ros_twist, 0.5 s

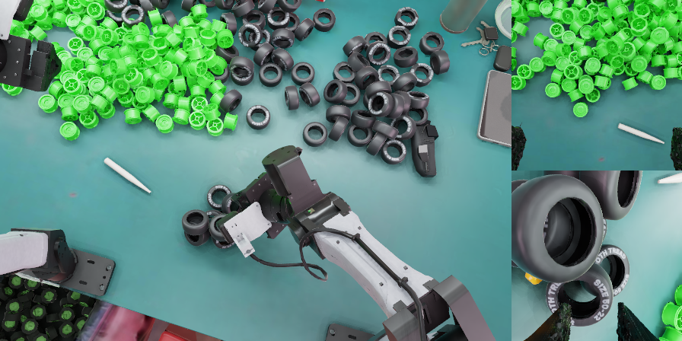R 195 5 59, 4 65 -76, 53 63 56, 32. L 273 354 299, 46 0 -89, 0 -100 0, 94. Camera 9 -75 936, 28 8 -96, 27 -96 0

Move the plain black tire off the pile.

right_twist: {linear: {x: 0.004, y: 0.030, z: -0.039}, angular: {x: -0.02, y: -0.02, z: -0.01}}
right_gripper: {position: 0.031}
left_twist: {linear: {x: 0.000, y: 0.000, z: 0.000}, angular: {x: 0.00, y: 0.00, z: 0.00}}
left_gripper: {position: 0.094}
